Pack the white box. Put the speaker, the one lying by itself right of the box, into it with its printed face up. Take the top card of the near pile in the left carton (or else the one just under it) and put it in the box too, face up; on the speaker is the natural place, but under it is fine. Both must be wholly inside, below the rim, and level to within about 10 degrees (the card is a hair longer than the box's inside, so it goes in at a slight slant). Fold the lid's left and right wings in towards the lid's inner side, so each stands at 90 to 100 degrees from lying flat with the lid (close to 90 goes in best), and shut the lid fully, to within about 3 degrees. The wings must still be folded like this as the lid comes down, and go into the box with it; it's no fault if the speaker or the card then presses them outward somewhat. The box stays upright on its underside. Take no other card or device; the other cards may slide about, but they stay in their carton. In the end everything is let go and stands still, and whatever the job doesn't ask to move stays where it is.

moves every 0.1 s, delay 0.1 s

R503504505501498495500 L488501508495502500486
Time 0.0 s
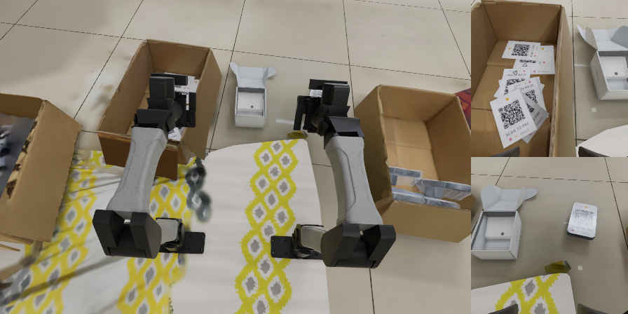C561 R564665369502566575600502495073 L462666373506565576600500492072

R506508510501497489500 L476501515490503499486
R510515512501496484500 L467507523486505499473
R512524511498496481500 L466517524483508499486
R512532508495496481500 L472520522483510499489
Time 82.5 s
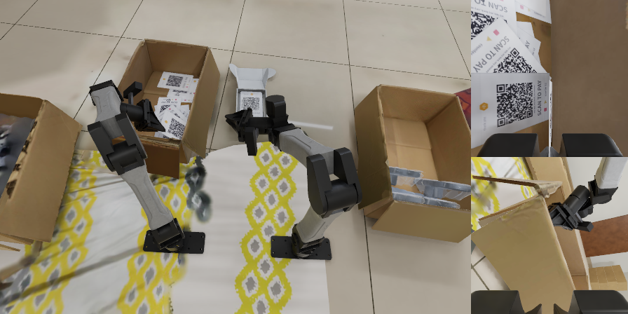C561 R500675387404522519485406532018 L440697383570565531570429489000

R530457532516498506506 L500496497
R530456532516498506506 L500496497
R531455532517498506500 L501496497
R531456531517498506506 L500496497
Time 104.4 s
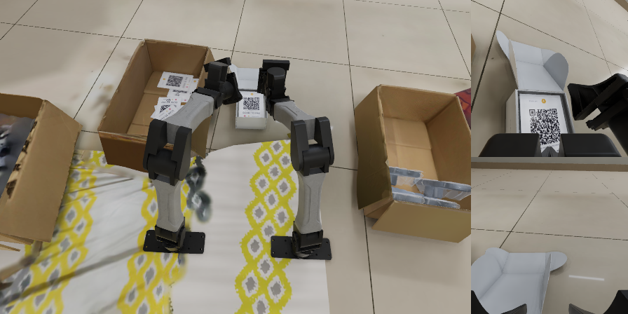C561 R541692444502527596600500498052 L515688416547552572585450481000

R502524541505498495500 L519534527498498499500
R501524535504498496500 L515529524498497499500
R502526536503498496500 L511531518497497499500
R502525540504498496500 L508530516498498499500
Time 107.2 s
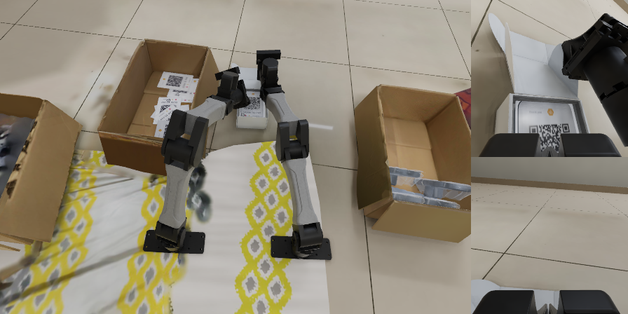C561 R538700472500516599600496500001 L521703425547550573583448482000

R497510500 L496511497498499502500
R498510500 L496511497498499502500
R499510499 L496510497
R499510499 L496510497498500502500
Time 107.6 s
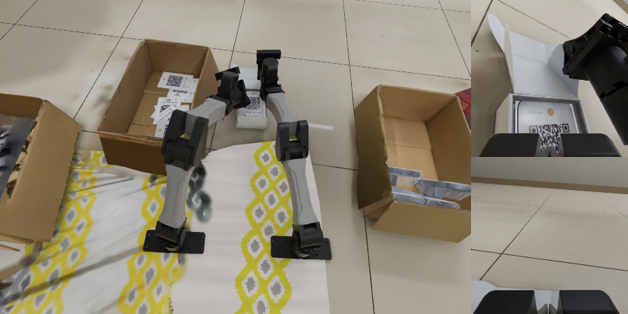C561 R539700473501516599600496500001 L521703425547550573583448482000

R499509499 L496510497498500502500
R499509499 L496510497
R499509499 L497510497
R499509499 L497510496
R499509499 L497510497
R499509499 L496510497498500502500
R499509499 L496510497
R499509499 L497510497
R499509499 L497510496
R499509499 L497510497498500502500
R499508499499499500508 L496513497498500502508
R499508499 L496515497
R499508499 L497515496498500502500
R499509498 L497515496497500502500
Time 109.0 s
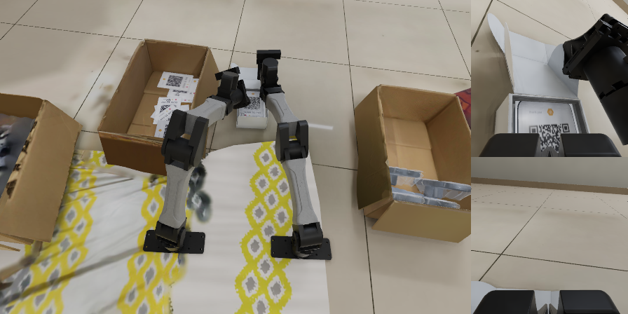C561 R539700473502516599600496499001 L521703425547550573583448482000

R499503498503499500500 L496516496497500502500
R499497497508499500500 L496515496497500502500
R500492494512500499500 L497515495497500502500
R499489493513500498500 L497515495497500502500
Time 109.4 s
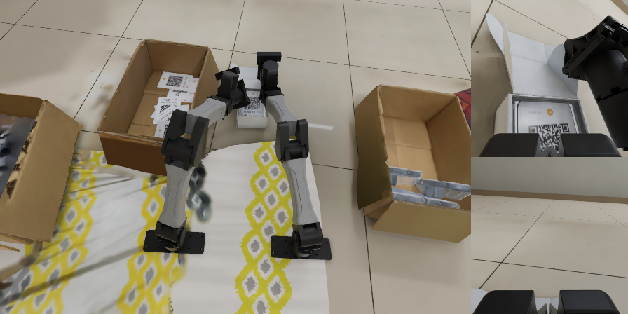C561 R539696473502499600600498498001 L521703425547549573583448482000

R499487491513500498500 L496515495497500502500
R499485490513500497500 L496515495497500502500
R498482488510500497500 L496515495497500502500
R497480487508500496500 L496515495497500502500
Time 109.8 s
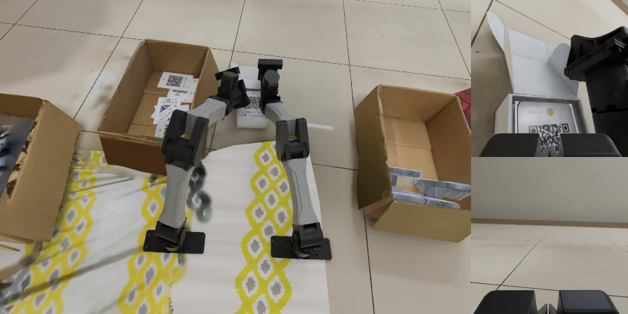C561 R540693472503485599600498497001 L522703425547549573583447482000

R495474484507500497500 L495515496497499502500
R493472482504499497500 L495514496497499503500
R492470480 L494514496498498503500
R491464478501499498500 L493513498498498503500
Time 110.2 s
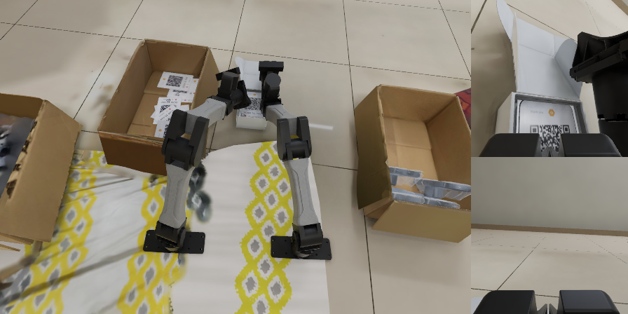C561 R541690468504481598600496495001 L522704424549549572582446481000

R490456475 L492514498498497503500
R489448473504500500500 L492514498498497503500
R487442471506499500500 L492514498498497504500
R485437470508498501500 L492514499498497504500
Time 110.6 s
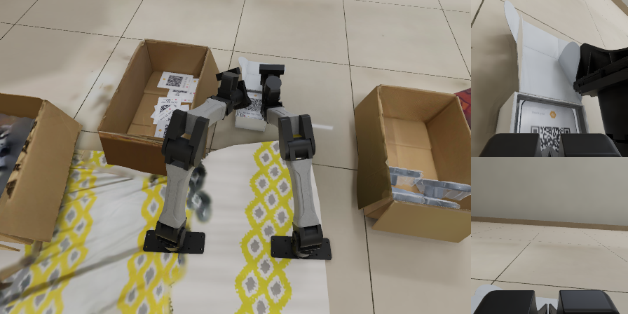C561 R543691461508486599600495491001 L523704424550549571582446480000

R484436469508497501500 L491513499498497504500
R484434468509497501500 L491514499498497504500
R485433476510496501500 L491513499498497504500
R486431476511496502500 L491513499498497504500
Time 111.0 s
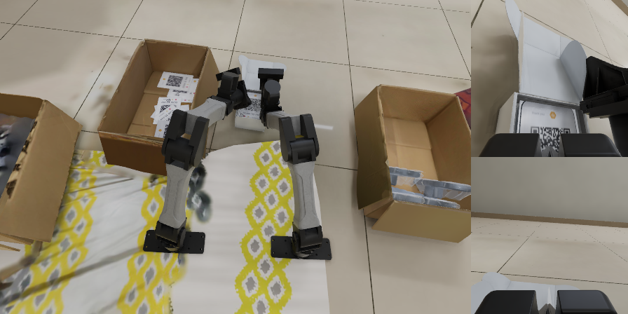C561 R542691453510489599599494490000 L522704424550549571582446480000

R487432482512496502500 L492513499498497504500
R487430477512496502500 L492513499498497504500
R491429482513497502500 L492513499498497504500
R499427488513498503500 L491513499498497504500
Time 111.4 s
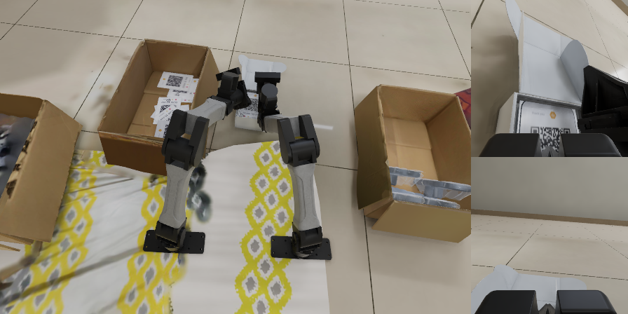C561 R537691448507491599600494493000 L522704424550549571582446481000

R503426493514499503500 L491513499498497504500
R504428494513499503500 L492513499498497504500
R504430485513500503500 L492513499498497504500
R503430485513500503500 L492513499498497504500
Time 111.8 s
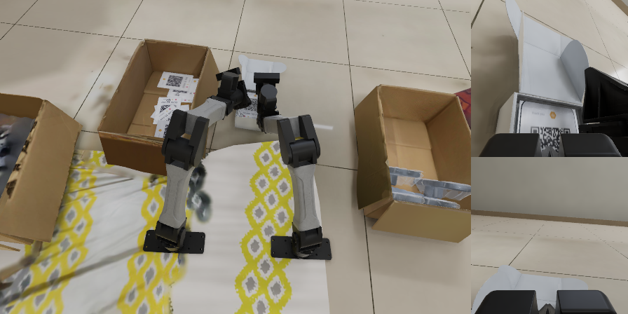C561 R537690447507490599600494493000 L522704424550549571582446481000

R503433479513500503500 L491513499498497504500
R501442474511500503500 L491513499498497504500
R500451469509500503500 L492513499498497504500
R500454469509500503500 L492513499498497504500
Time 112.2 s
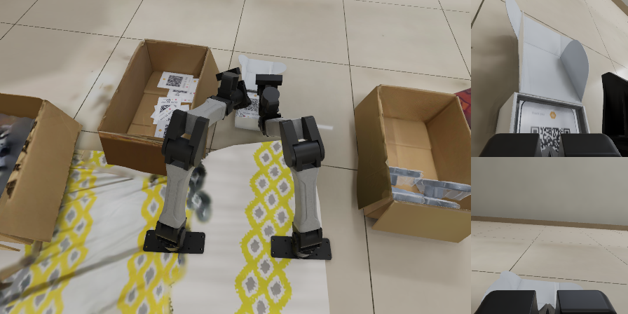C561 R538686441507487599600495493000 L522704424550549571582446481000

R501455469509500504500 L492513499498497504500
R502453478510501504500 L491513499498497504500
R502452488510501504500 L491513499498497504500
R502451494510501503500 L491513499498497504500
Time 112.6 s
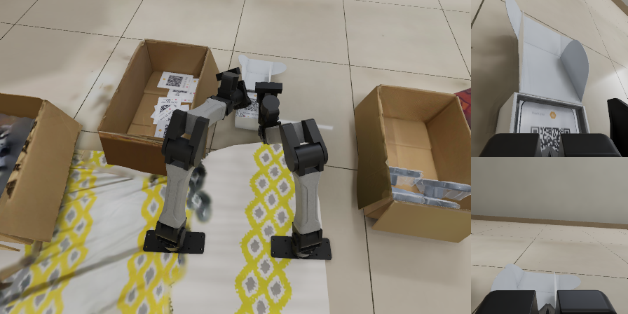C561 R537686434507487599600496493000 L522704424550549571582446481000

R502451494509500503500 L492513499498497504500
R502451494509500503537 L492513499498497504500
R502451495510500503537 L492513499498497504500
R501455496509500503523 L491513499498497504500
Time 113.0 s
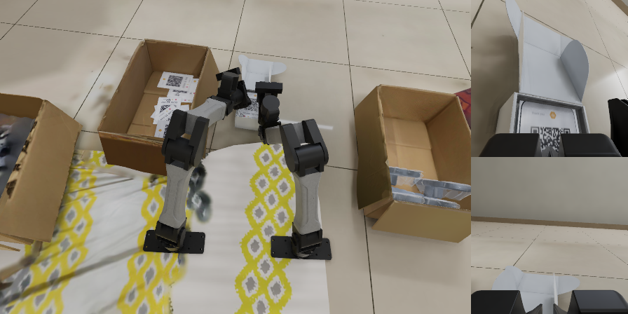C561 R537681433507483598600497492037 L522704424550549571582446481000

R501467497506500502500 L491513499498497504500
R501481498504500501500 L491513499498497504500
R500493500 L492513499498497504500
L492513499498497504500
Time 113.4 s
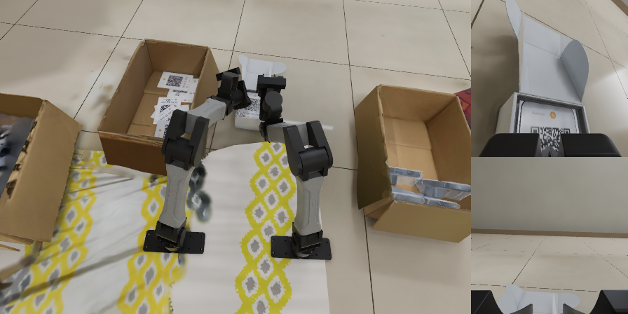C561 R538674433507479597600499492037 L522704424550549571582446481000

L492513499498497504500
L491513499498497504500
L491513499498497504500
R500499492 L490501498498497504500
R500496483 L490489496498497504500
R500496475 L485476492499497503500
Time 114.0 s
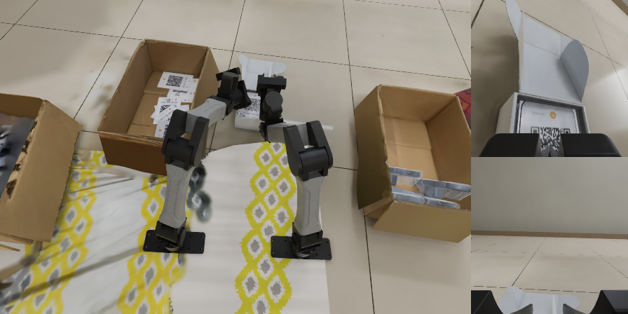C561 R538674431507479597600499492037 L522703424549551571582446482000

R500492473 L481464487501497503500
R500492480 L484463487502498502500
R501495483 L479456482504499501500
R500499482498501500500 L473450479506500500500
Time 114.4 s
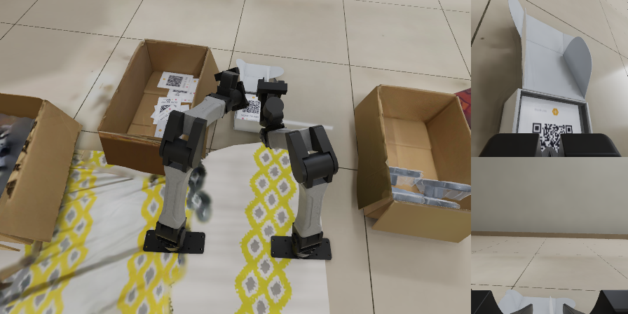C561 R537671424507478597600500493037 L518703418545558568585449487000

R500500480 L468443474507500499500
R500499485 L476443485510500498500
R495502490495500499500 L480435485512501497500
R491508492490500499500 L482429482513502496500
